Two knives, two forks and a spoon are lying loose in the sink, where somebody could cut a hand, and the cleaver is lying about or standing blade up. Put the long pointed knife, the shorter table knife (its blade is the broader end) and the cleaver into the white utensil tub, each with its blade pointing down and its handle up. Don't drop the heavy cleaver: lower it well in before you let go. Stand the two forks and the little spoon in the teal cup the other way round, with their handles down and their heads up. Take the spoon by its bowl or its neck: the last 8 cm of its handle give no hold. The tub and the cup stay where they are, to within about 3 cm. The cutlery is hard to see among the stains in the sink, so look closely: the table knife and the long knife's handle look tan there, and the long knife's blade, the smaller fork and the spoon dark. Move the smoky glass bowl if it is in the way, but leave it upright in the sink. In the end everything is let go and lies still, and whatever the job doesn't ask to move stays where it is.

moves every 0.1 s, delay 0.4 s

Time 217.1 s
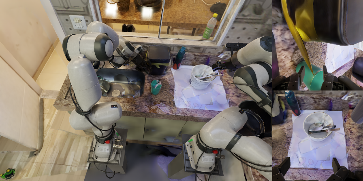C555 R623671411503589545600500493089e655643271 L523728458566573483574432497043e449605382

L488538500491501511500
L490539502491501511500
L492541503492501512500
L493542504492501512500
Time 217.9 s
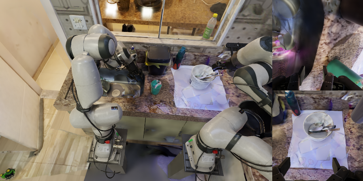C555 R623671411503589545600500493089e655643271 L504750453548583471588455517043e449611390

L498550501493503512500
L498550501493503512500
L500548501493503512500
L502544501494503511500
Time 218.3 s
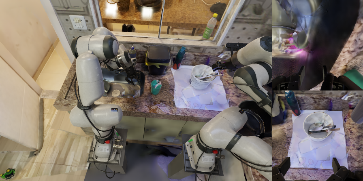C555 R623671411503589545600500493089e655643271 L497762451537586465592470524043e451617396

L504538502495504509500
L506532502495504507500
L507527502496505505500
L507522503497505504500
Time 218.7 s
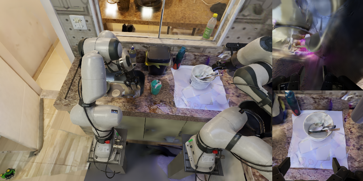C555 R623671411503589545600500493089e655643271 L492776449525587458595486529043e455625403

L508519503497505503500
L509517502497506502500
L509516502498506502500
L510516502498506502500
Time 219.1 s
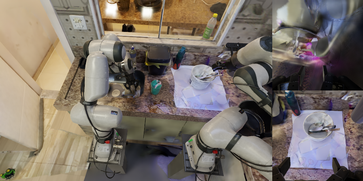C555 R623671411503589545600500493089e655643271 L490784448520587455595495531043e459631406

L510516502498506502500
L511514502498506501500
L511511502498506500500
L512509503498506500500
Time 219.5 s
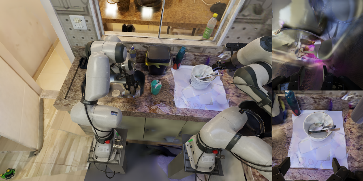C555 R623671411503589545600500493089e655643271 L489786448517587454595498532043e460633407

L512507503499506500500
L512507503499506499500
L513507502499506499500
L512507502499506499500
